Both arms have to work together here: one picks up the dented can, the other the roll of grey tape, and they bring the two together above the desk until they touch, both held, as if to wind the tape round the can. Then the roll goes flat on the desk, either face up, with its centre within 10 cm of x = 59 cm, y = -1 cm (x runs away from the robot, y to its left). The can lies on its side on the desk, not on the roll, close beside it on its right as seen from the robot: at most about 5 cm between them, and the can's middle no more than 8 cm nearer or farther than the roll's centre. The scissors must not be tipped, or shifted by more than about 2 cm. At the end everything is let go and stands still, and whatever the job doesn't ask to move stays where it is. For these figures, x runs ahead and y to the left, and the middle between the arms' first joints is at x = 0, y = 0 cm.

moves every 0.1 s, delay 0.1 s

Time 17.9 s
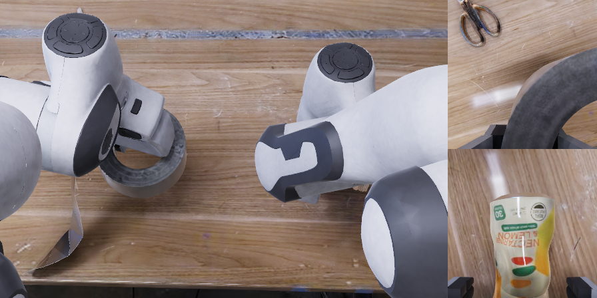C565 R539768369500600499528501596078e554631296 L459743364498600501596502471028e442618275

R500512502
R500510502
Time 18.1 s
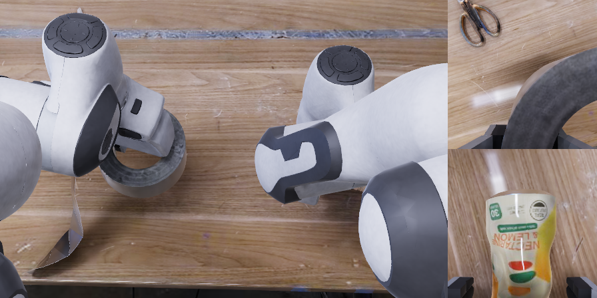C565 R539770369500600499528501596078e554632297 L459743364498600501596502471028e442618275

R499510502
R500509502
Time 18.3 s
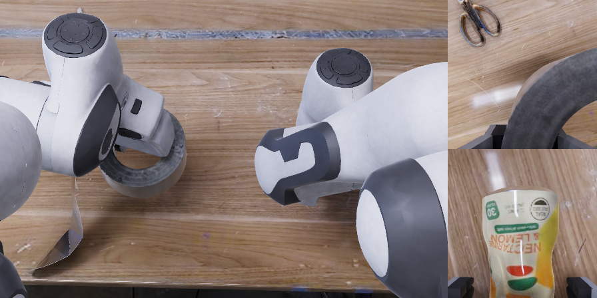C565 R539772369500600499528501596078e554633299 L459743364498600501596502471028e442618275

R500510502
R500507502
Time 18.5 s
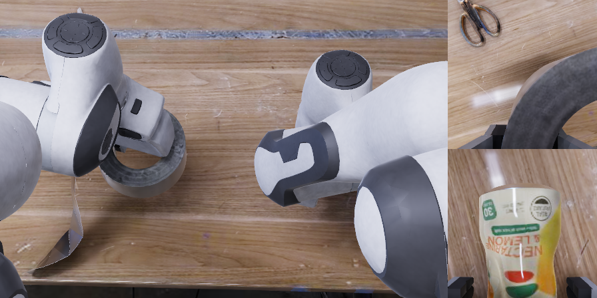C565 R539773369500600499528501596078e554634299 L459743364498600501596502471028e442618275

R500505501
R500502501
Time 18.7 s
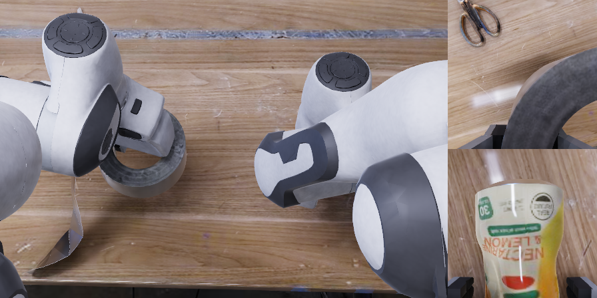C565 R539774369500600499528501596078e554634300 L459743364498600501596502471028e442618275

hold
hold
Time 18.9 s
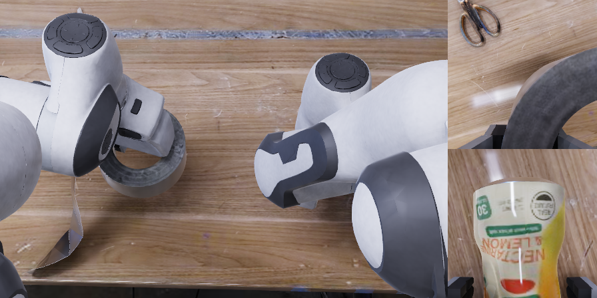C565 R539775370500600499528501596078e554635300 L459743364498600501596502471028e442618275

hold
R500500501501500499494
R500500501501500499494
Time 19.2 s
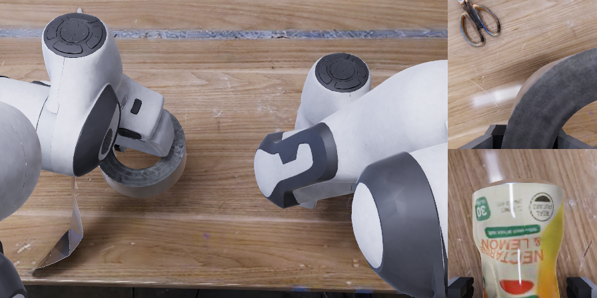C565 R539775370500600499529501596076e554635300 L459743364498600501596502471028e442618275

R500500500501500500487
R500500500500499500487
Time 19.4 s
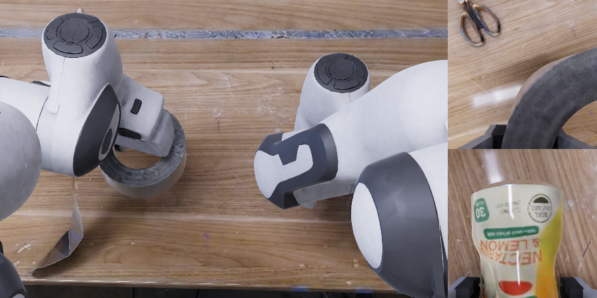C565 R539775370500600500529500596067e554635300 L459743364498600501596502471028e442618275

R501500499500499500494
R501501499500499500487
